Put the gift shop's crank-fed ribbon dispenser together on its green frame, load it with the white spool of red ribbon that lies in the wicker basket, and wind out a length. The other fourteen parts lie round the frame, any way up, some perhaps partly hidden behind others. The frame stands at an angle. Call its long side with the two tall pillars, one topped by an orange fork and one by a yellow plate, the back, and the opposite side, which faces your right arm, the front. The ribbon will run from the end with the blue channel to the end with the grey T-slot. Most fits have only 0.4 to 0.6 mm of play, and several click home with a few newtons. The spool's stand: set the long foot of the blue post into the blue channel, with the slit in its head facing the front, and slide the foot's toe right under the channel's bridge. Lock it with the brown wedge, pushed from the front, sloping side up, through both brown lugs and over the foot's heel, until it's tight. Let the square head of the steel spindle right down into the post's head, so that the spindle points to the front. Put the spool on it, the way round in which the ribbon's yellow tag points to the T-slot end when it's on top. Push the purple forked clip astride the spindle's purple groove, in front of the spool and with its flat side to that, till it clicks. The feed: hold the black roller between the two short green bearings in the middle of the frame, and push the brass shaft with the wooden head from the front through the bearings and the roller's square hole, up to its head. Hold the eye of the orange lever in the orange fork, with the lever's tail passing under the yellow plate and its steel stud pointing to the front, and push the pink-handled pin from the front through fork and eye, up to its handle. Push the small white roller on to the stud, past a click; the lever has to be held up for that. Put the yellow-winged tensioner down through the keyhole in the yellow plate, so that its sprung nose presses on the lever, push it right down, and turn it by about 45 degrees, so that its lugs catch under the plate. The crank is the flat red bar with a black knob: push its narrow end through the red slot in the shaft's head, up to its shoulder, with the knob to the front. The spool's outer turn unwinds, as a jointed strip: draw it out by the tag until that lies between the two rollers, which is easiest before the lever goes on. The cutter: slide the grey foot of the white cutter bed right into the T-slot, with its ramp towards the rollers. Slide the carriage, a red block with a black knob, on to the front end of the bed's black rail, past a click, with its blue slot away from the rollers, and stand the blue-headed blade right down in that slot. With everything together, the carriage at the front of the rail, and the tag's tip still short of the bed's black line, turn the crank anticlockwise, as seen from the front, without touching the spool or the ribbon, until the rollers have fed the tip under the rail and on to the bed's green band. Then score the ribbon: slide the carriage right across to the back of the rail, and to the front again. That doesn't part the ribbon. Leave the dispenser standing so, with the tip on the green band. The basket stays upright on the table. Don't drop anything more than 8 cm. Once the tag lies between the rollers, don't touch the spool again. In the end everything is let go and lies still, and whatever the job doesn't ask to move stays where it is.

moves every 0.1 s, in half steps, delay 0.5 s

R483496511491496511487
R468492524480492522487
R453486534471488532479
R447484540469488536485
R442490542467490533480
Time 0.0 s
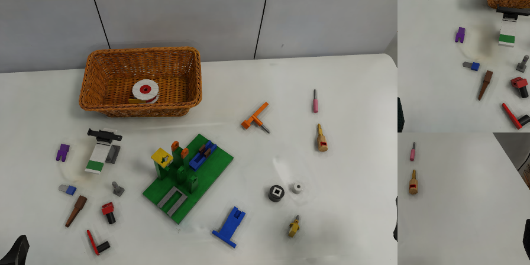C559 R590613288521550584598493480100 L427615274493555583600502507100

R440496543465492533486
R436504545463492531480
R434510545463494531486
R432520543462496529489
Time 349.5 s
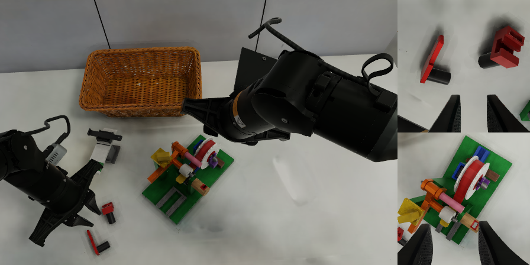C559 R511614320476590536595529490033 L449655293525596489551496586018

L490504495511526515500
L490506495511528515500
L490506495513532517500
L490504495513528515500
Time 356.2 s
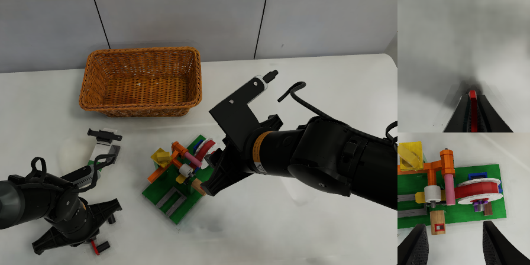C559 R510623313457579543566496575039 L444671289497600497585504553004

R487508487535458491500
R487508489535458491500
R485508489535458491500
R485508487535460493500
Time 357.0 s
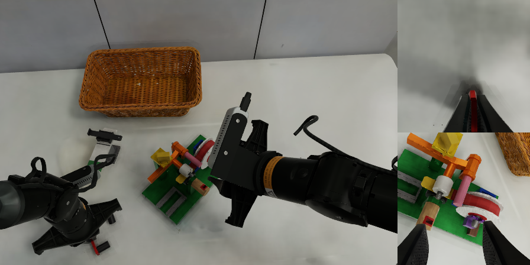C559 R510627308445571544524463590039 L444671289497600497585504553004

R488506479539460495500
R488506475539460495500 L502478500
R488506473537460495500 L504458500
R488504475534464497500 L530448506499498492496
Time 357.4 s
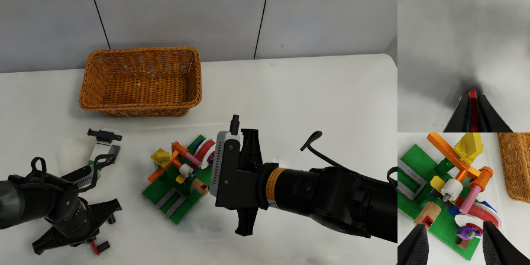C559 R509630306440567543503447585039 L444671289497600497585504553004

R490502477530468496500 L555446514495494486496
R492502479528472498500 L571450518493492481496
R492502477526474498500 L581450517494492477496
R494502477526474500500 L585452515492492475496
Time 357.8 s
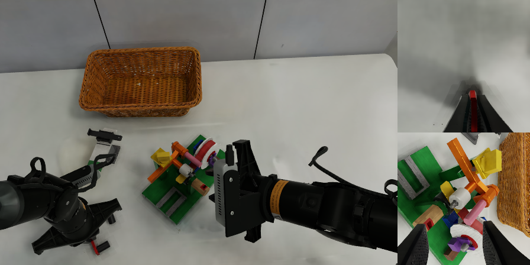C559 R508633303433562542483433572039 L444670289497600497585504553004

R494500477524474500500 L589452513492492475496
R495498486516484501500 L564466507493494481496
R495496484518482501500 L564470507491496483496
R495498482520480502500 L572468508489494481496
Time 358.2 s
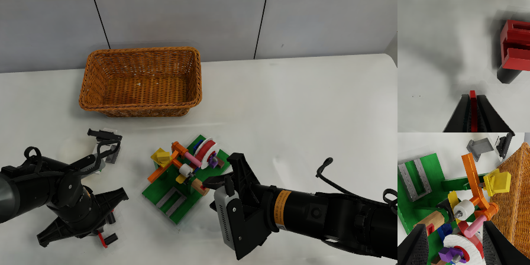C559 R507634299428558539469423556039 L451663291503600495584500555004

R496500478524478502500 L585462511490494477496
R495498482518484501500 L564470507493496481496
R497498482520482502500 L566468505491496481496
R498498480518482501500 L574464506490496479496
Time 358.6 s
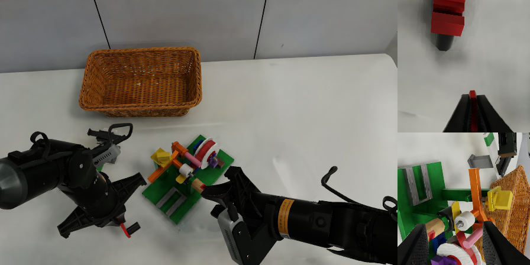C559 R507635296425555536461418543039 L462657294515599493581492558004

R498500478520480502500 L582460509490496477496
R497498482518484501500 L566468505491496481496
R497496488512490503500 L556472502493496483496
R496496494506494502500 L550474502493496485496
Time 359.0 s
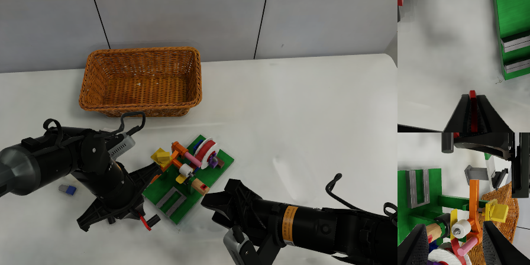C559 R507636293421552534456415529039 L472654296524597490578487561004

R496494498 L548472504493496485496
R496494498 L544474502495498488496
R496494498 L538478501495498490496
R496496498 L534480499495498492496
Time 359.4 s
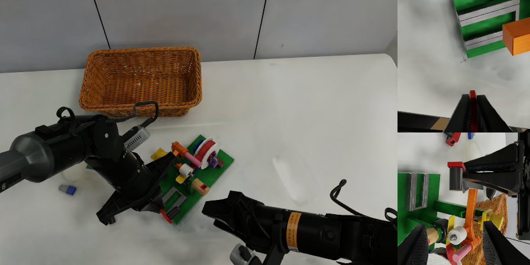C559 R507637291419549532454413517039 L482650298533593487575482563004

L530480498495498492496
L528480498495498492496
L528480498495498492496
L528482498497498492496
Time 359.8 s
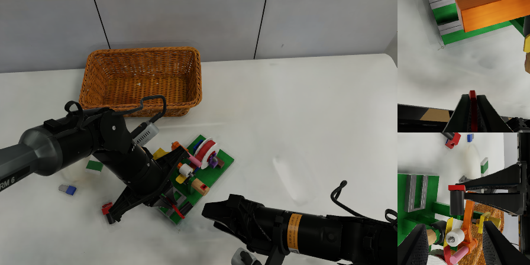C559 R507636290418549531454413515039 L488647299539591486573479565004

L522484498496498494496
L516486497496500494496
L514486497
L512488497
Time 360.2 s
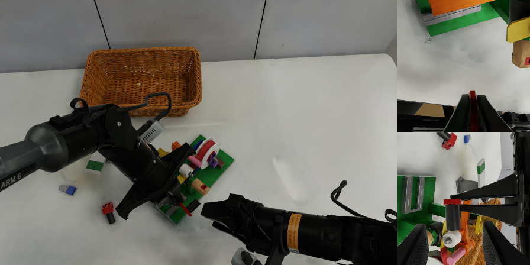C559 R507636290418548531455412515039 L491646300542590485572478566004

L510488497
L510488499
L508490499
L506492498
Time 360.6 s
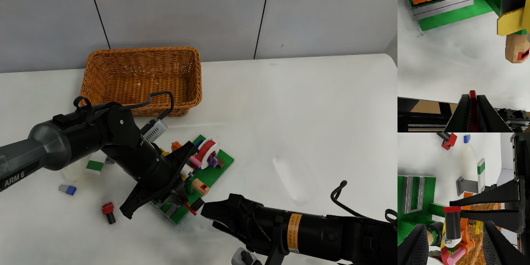C559 R507636290418548531455412515039 L493646300543589484571477567004

L504496498
hold
hold
hold
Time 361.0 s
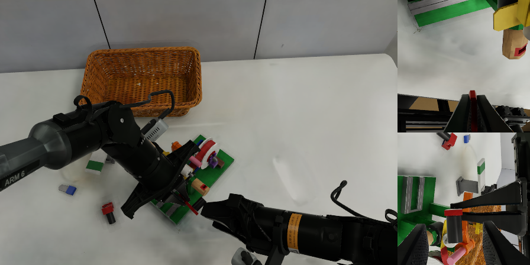C559 R507636290418548531455412515039 L494645300544588484571477567004

hold
R486508505
R475514508
R475512510
R473502514
R471498516
R473498514
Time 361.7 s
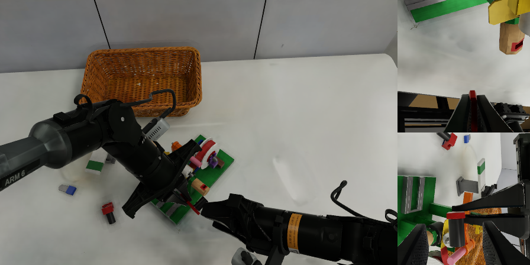C559 R507636290418548531455412515039 L495644299545588483571477567004

R479496512
R481496511
R479496512
R477498512
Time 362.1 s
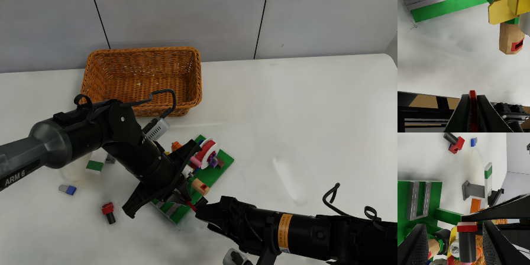C559 R504639290418549530453413515039 L495644299545588483571477567004

R477498512
R481496511
R487492509
R489490507
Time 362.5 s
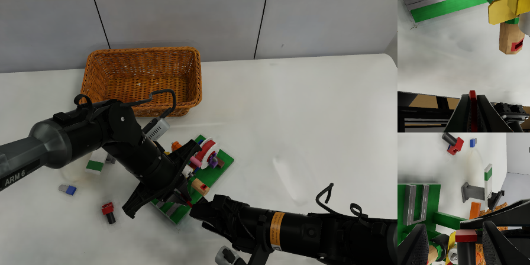C559 R502641291418549530453413515039 L495644299545588483571477567004

R491492507
R491492507
R491492507
R494492506
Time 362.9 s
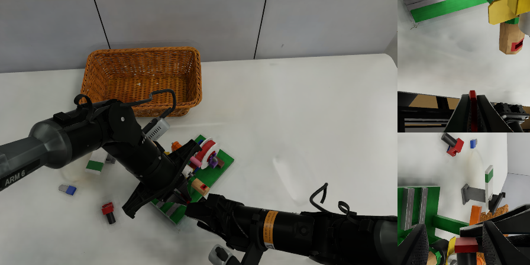C559 R500642292418549530453413515039 L495644299545588483571477567004

R496496504
hold
hold
hold
hold
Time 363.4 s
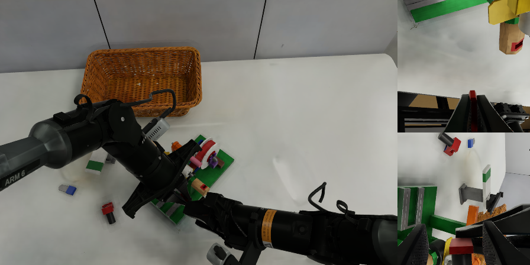C559 R499641292418548530454412515039 L495644299545588483571477567004

R500500500500500500461
R500500500500500500461
R500500500500500500476
R500500500500500500485
R500500500500500500485
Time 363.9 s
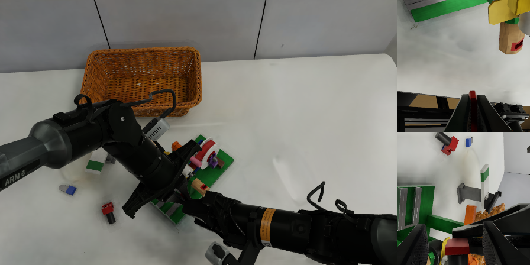C559 R499641293418548531454412515039 L495644299545588483571477567004

R500500500500500500485
hold
hold
hold
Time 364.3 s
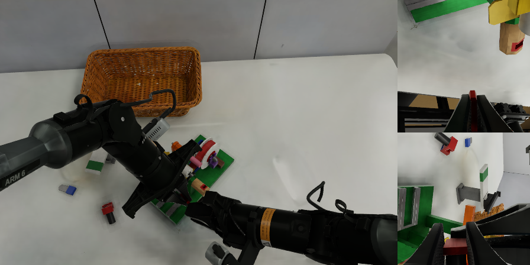C559 R499640293418548531455412515015 L495644299545588483571477567004

hold
L500500500500500500514
L500500500500500500509
L500500500500500500505
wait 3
R515490511490510499490 L488482503
R530480522482522499490 L477462508
R533480533472532498490 L452466520514508505510
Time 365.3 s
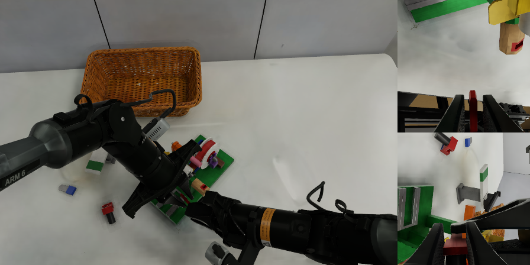C559 R499640293418548531455412515015 L495644299545588483571477567013

R535490543468538497490 L427480530525516510510
R535506545464542497490 L409500535533526517520
R527504544464542499490 L407508535535530519515
R521500544464540503490 L409514533534532521516
R521498542464540503490 L411518533536534523509
R521500538463540505490 L415520537536534523505
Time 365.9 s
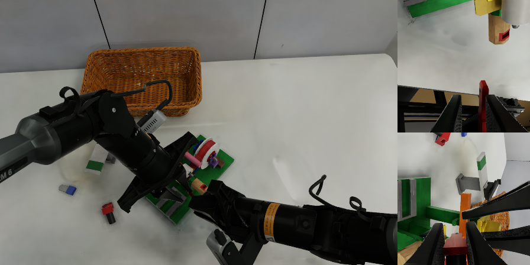C559 R501638296421550534457414527015 L492639301545588486572473565019

R519504534466538503490 L416518543536534525500
R520504530466538503490 L420518548534534525500
R520506528463538505490 L422520550532536527500
R518508524461540505490 L424522552530536526500
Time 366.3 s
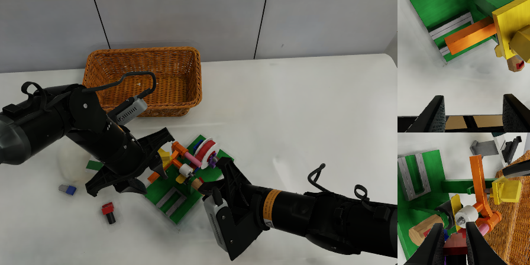C559 R505639303430559541465422552015 L478639307536593495583470547042

R518510522459540505490 L425522556530538528500
R518508520459538507490 L427524556528538528500
R517508517461538507490 L429526557524538530500
R515506513461536507490 L430524553522540530500
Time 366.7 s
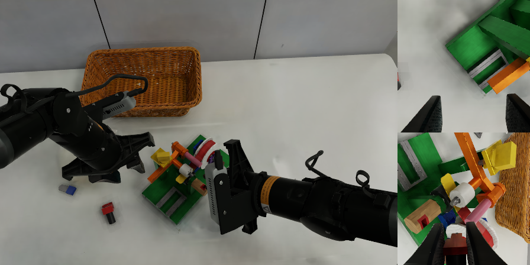C559 R507639308437564544479432570015 L466641313525597506593474525045

R513504509461532507490 L434522551520538530500
R510504505472522504490 L453516536514528521500
R508504501471524506490 L472510522509516513500
R508502501469526506490 L485506511506506506500
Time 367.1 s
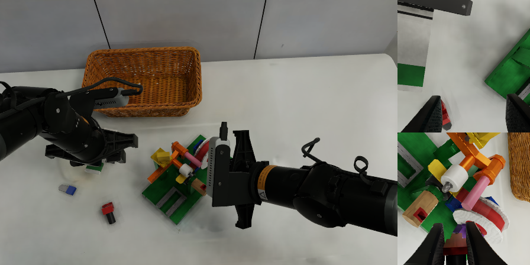C559 R509639311444571543499448585015 L456643322515597517599484502045

R508500501463532509490 L491506507
R508498501461534509490 L492506505
R506496498459534511490 L492506505
R504494496457534511490 L494508504
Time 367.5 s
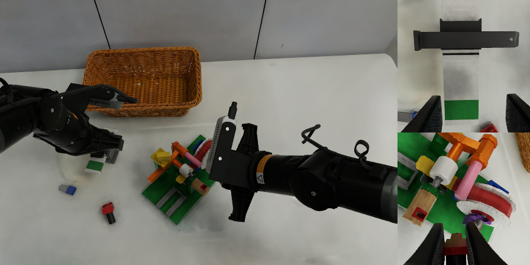C559 R510639313448576539516464592015 L447646328506597524598498483045

R500494494457532511490 L496506502
R499494492457532511490 L498504500
R493496493457532511490
R489496493457530511490
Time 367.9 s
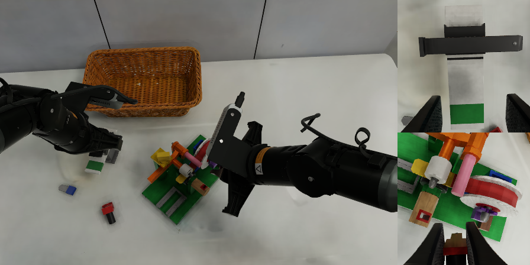C559 R511639314450579534532481593015 L447646329506597526598499481045

R486506495467522509490
R488514495475516506490
R490518495484510503490
R490516497488506503490
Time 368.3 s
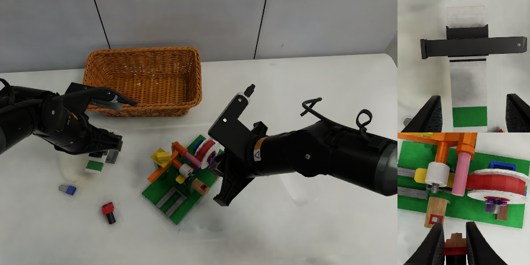C559 R510637314450583526549503587015 L446646329505596526598500481045

R490512499490506503490
R490510501492506503490
R490510503494504504490
R492506503
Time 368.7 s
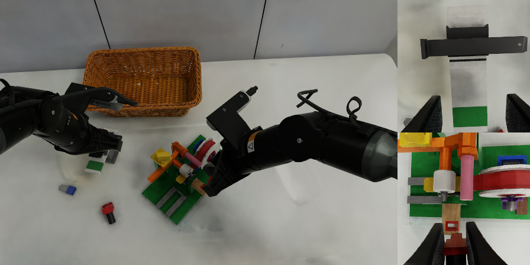C559 R507638313449584518559519578015 L446646329505596526598500481045

R496502502
R498498502
R500496502
hold
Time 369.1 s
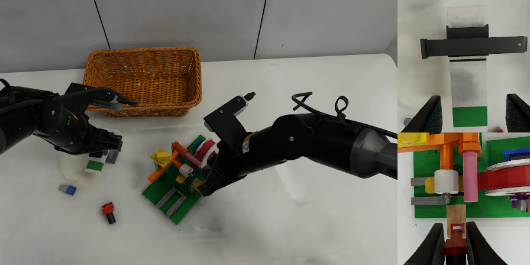C559 R506641313449584515562524575015 L446646329505596526598500481045

hold
hold
R504500506494500506490
R505502510487500511490
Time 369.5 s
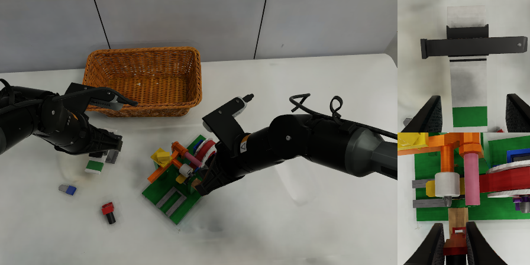C559 R505642313448584515562526574015 L446646329505596526598500481045

R507504509481498515490
R506506500483496513490
R502504494487496507490
R501502492492496503490
R501502490494496502490
R501502490
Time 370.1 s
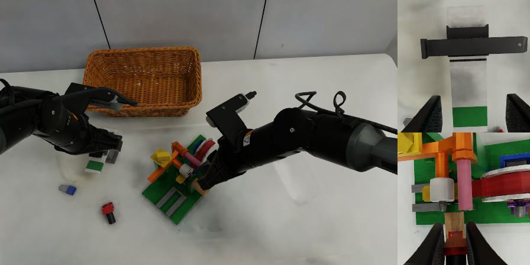C559 R506642315445582513562530573015 L446646329505596526598500481045

R499502490
R499504490
R501504492
R500502494
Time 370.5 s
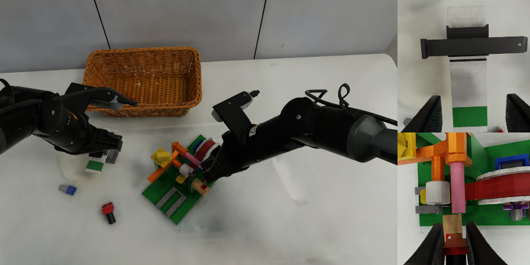C559 R506642316441580509560536571015 L446646329505596526598500481045

hold
hold
hold
hold
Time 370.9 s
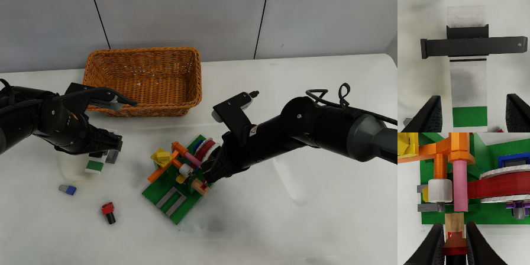C559 R506642316441580508560537571015 L446646329505596526598500481045

R502502498
R504502496
R504502496498502500490
R504504496
R502504494
R502504494
R502504494
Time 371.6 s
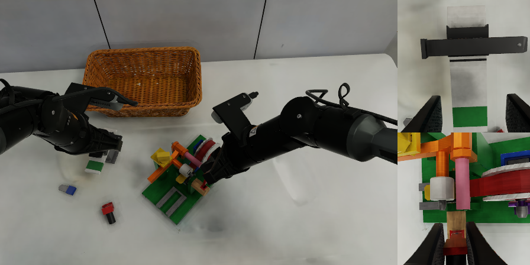C559 R506642315441580507559538571015 L446646329505596526598500481045

R501504492498500500490
R498504494
R498504496
R498506496
R498508496
R496510496
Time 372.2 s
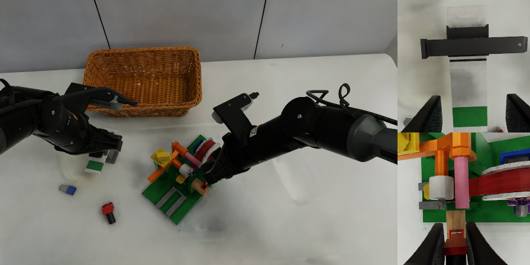C559 R506642315441580507559538571015 L446646329505596526598500481045

R496512496
R498510498
R498510500
R500508500
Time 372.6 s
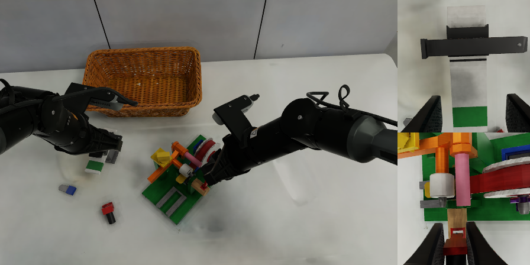C559 R506643314440580506560539570015 L446646329505596526598500481045

R500508500
R500508498
R500508498
R500508498
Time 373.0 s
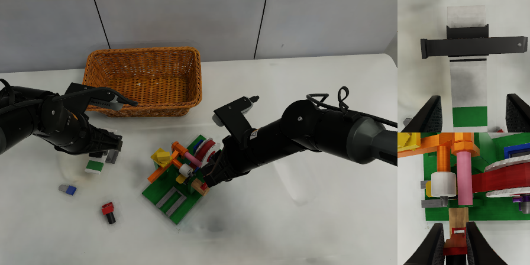C559 R506643314440580506559540570015 L446646329505596526598500481045

R500506498
R500506498
R500506498
R502506498
R502506498
R504498502
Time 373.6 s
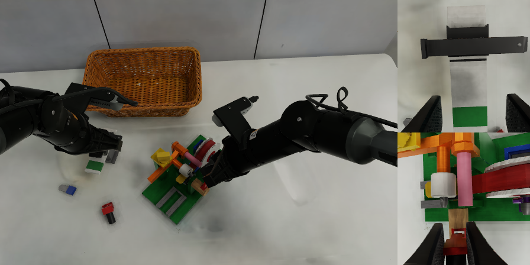C559 R506643314440580506559539570015 L446646329505596526598500481045

R507492507
R507494507
R506494504
R506494504
R506494504
R504494504
R502496502
